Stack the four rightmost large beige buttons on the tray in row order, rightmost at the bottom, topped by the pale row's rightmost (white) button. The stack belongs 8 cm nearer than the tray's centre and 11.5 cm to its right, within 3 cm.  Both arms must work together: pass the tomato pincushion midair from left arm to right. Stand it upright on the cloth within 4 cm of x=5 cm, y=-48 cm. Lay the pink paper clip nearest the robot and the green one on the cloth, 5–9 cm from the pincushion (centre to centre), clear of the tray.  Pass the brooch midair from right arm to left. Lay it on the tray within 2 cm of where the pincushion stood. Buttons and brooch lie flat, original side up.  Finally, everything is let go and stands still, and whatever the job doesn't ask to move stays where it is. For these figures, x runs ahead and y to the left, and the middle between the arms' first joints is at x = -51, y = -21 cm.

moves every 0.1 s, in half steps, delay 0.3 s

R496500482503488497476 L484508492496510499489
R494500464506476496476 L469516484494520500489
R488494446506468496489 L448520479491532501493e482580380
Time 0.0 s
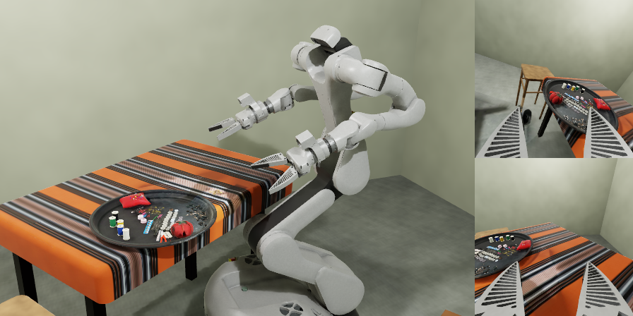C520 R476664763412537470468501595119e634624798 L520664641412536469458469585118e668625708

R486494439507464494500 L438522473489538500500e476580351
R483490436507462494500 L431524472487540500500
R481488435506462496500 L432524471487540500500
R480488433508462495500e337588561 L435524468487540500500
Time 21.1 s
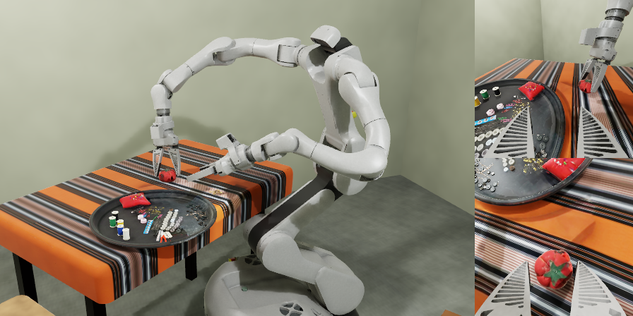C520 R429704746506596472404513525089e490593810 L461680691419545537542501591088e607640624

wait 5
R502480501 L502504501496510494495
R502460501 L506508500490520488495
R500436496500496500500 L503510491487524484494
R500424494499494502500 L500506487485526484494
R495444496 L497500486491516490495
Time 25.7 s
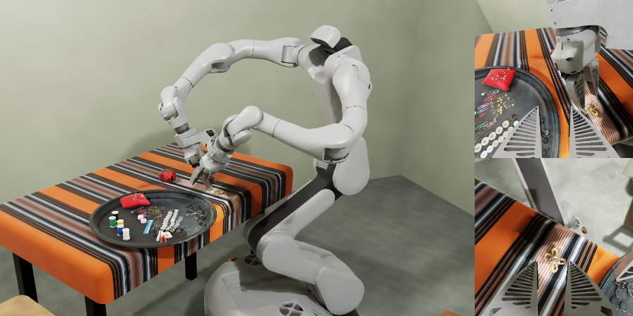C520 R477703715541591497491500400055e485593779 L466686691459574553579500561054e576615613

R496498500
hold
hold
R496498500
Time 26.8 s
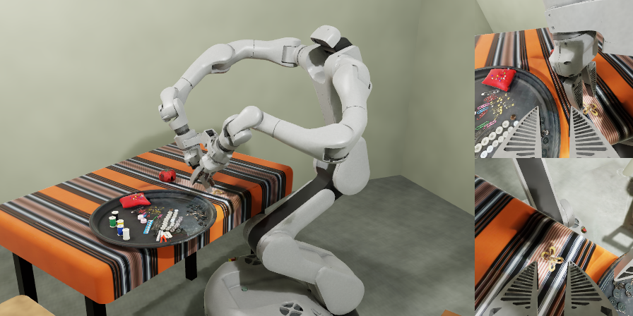C520 R477704714540591496492500400055e485593777 L466686691459574553579500561054e576615613

R498508499e501492485
R496504492
R496502492
R500504496
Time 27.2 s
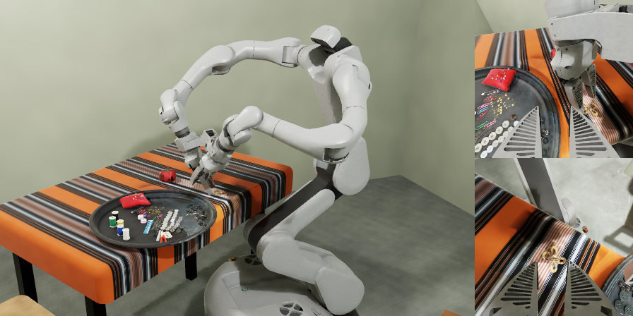C520 R477707715541591497492500400055e485594776 L466686691459574553579500561054e576615613

R501504498
R500504500
R498502499500500500495
R498502499500498500495
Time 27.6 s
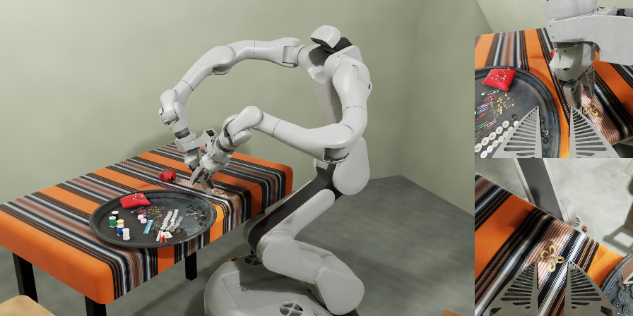C520 R477707714540592497492500400055e485594775 L466686691459574553579500561054e576615613

R500500500500498500495
R501500498500500500495e500492494
R501498498500500500495
R498494493497498501495
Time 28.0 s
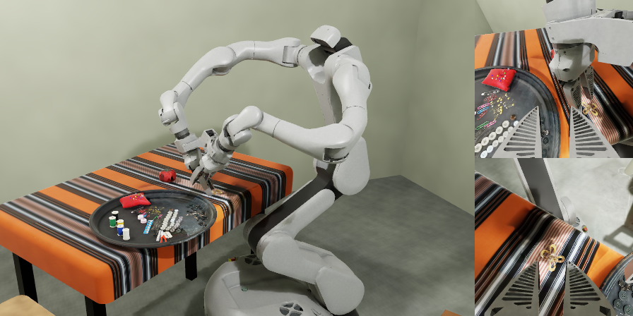C520 R476708714540592497492500400049e485594775 L466686691459574553579500561054e576615613

R498496495497498501495
R498498499500500500495
R497498503502500501495
R497498501502500501495
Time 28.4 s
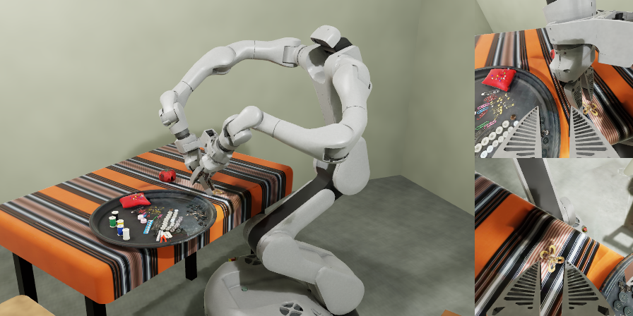C520 R477708713540591496492499400040e485594775 L466686691459574553579500561054e576615613

R498498499500500500495
R499498497500500500495
R499498497500500500495
R501500498500500500495
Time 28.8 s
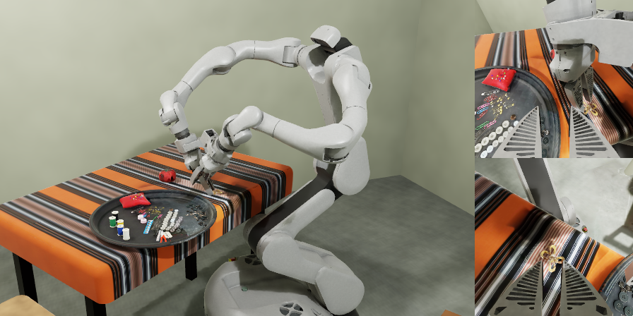C520 R477708714540591497492500400033e485594774 L466686691459574553579500561054e576615613

R501500498500500500495
R501500498500500500495
R501500498500500500495
R501500498500500500495
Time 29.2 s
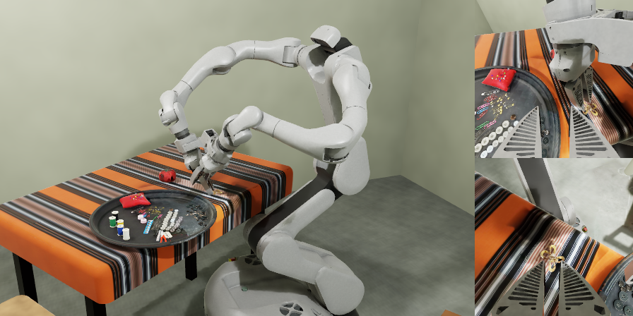C520 R477708714540591497492500400025e485594774 L466686691459574553579500561054e576615613

R501500498500500500495
R501500498500498500495
R501498498500500500508
R500498500
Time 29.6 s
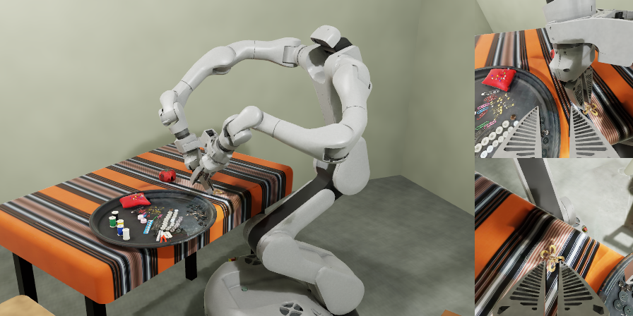C520 R477708714540592497492500400022e485594774 L466686691459574553579500561054e576615613

R498498499
R498500499
hold
R498492499
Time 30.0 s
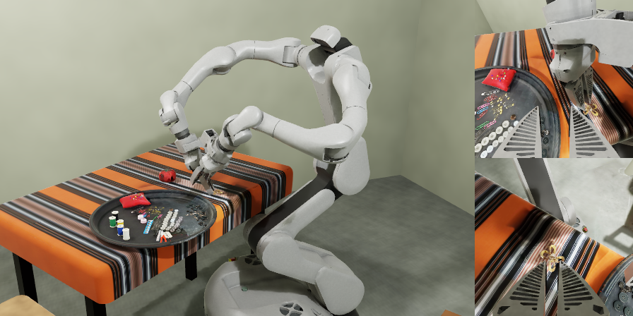C520 R477708714540591497492500400022e485593775 L466686691459574553579500561054e576615613

R498482499
R496464499500514500500
R492452497499530502500
R479448494499540502500
R471446491499542502500
R462456486499542502500
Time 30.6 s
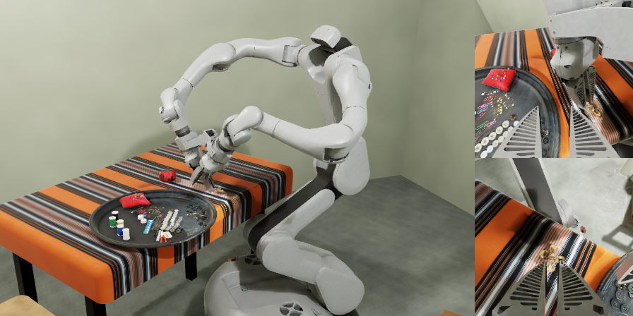C520 R477703713540591493483500402022e484587778 L466686691459574553579500561054e576615613

R459462485499540502500
R451472482499542502500
R447478481499540502500
R464486489500524500500
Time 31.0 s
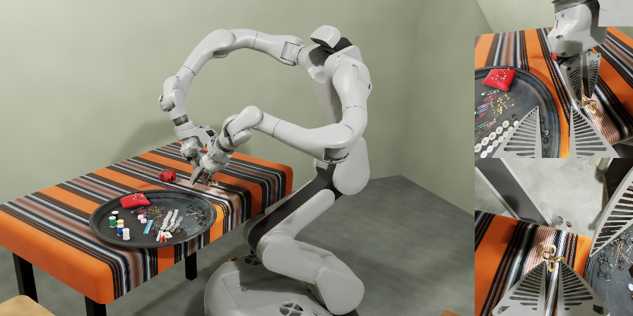C520 R472695710536591482455500411022e484577785 L466686691459574553579500561054e576615613

R470488489500520500500
R467488486500524500500
R466488483499522502500
R473488486499516502500
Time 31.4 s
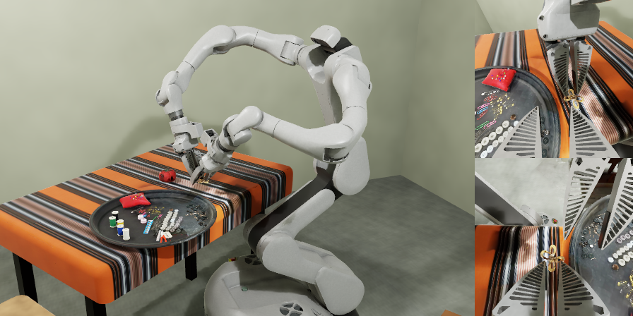C520 R465692708532591475438500422022e485575787 L466686691459574553579500561054e576615613

R480488486497514501500
R483490487497512501500
R485490488500510500500
R487490489500508500500
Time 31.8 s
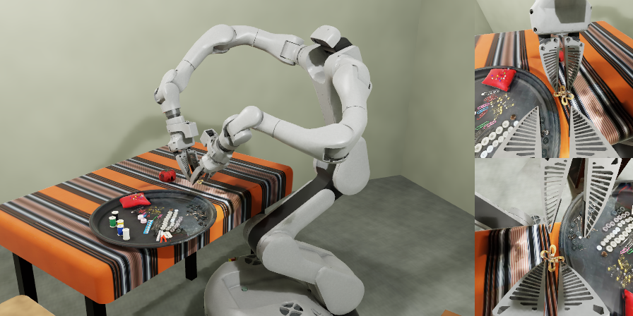C520 R459691706528592471428500431022e485574788 L466686691459574553579500561054e576615613

R487490489497508501500e500504504
R486492491497508501500
R487496495500508500500
R493498495
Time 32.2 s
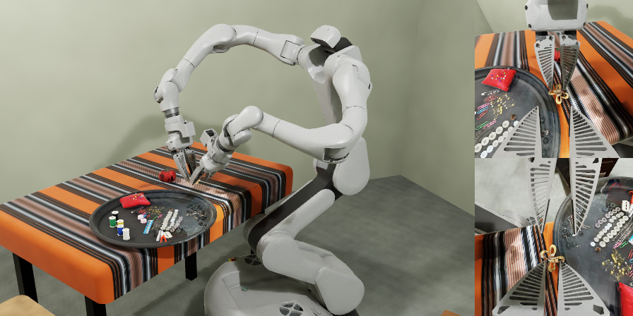C520 R457690704526591469424500435022e485574788 L466686691459574553579500561054e576615613

R496496494
R500496496
R500494496
R500494494
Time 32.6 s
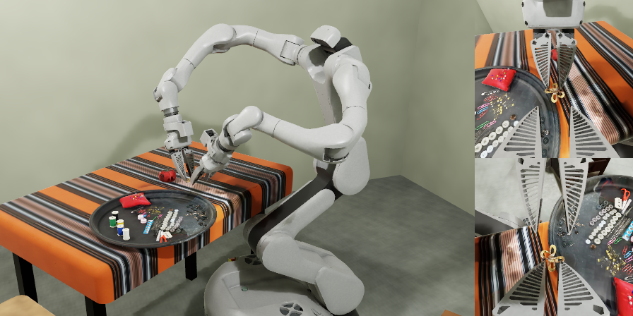C520 R456690704525592469421500438022e485574789 L466686691459574553579500561053e576615613

R500496494
R500496496
R500494494
R500494494
R500494494
R500496494
R500496496
R499496497
R499496497
R499496497
R499496497
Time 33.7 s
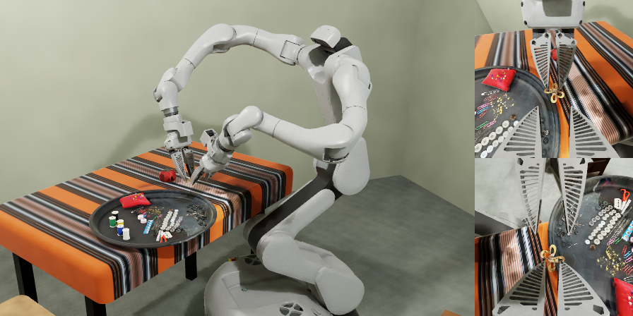C520 R456690704525592468422500438022e485574789 L466686691459574553579500561053e575616613

R499496497
R499498497
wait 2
L490506511
L481512523
L483508517
L484504515
L483506513
L484506515
L487504512
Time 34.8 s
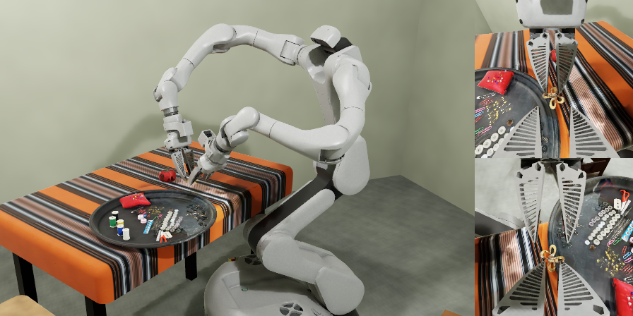C520 R456690703525592468421500438022e485574788 L463688694459574553579500561053e573617615

L488504508
L492504504
L492502504
L492502505
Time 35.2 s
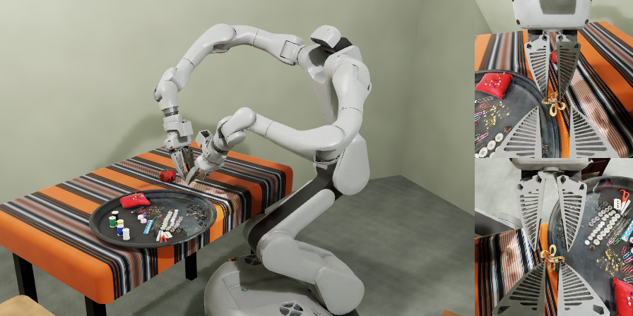C520 R456690703525592468421500438022e485574788 L461689697459574553579500561053e570618616

L492504505
L494502504
L495502502
L496500500
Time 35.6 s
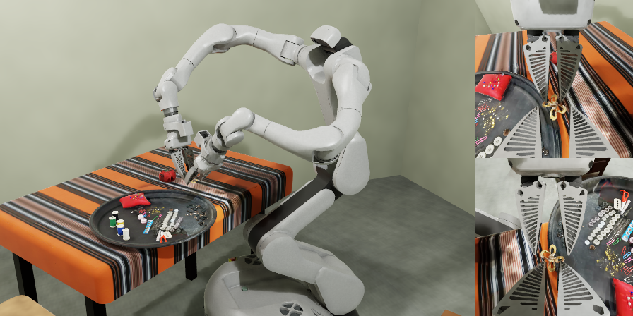C520 R456690703525592468421500438022e485574788 L460690698459574553579500561053e568619617

L496500499498498499495
L496500499498498499495
L498500499499500502494
L500500500499500502494
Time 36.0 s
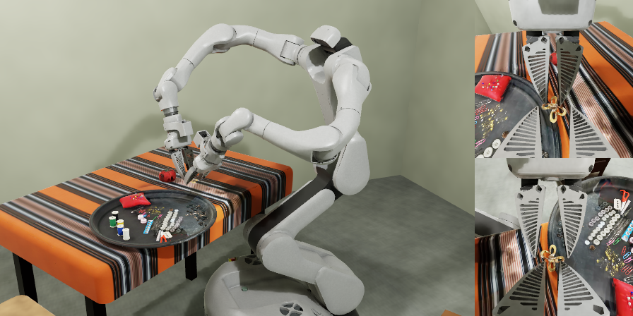C520 R456690703525592468421500438022e485574788 L459690699459574553579500562051e568619618

L500500500500500500494
L500500500500500500494
L500500500500500500494
L500500500500500500494
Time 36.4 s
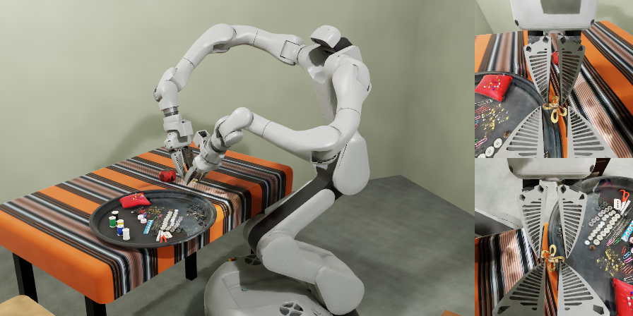C520 R456690703525592468421500438022e485574788 L459690699458574552578500562042e568619618

L500500500500500500494
L500500500500500500494
L500500500500500500494
L500500500500500500494
